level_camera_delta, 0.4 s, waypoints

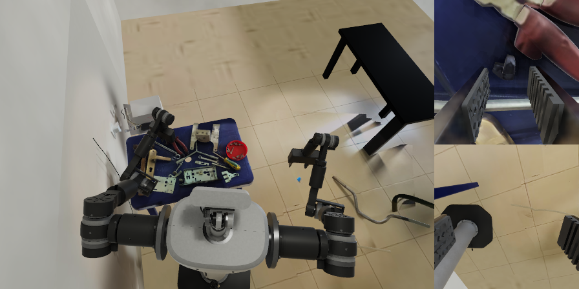R 464 1320 622, -3 100 -1, 100 3 -7, 80. L -284 1362 792, 0 100 0, 89 0 -45, 31. Camera 1401, 1 87 49, 100 -2 0

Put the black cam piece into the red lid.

R502499502 L498526499500501500501
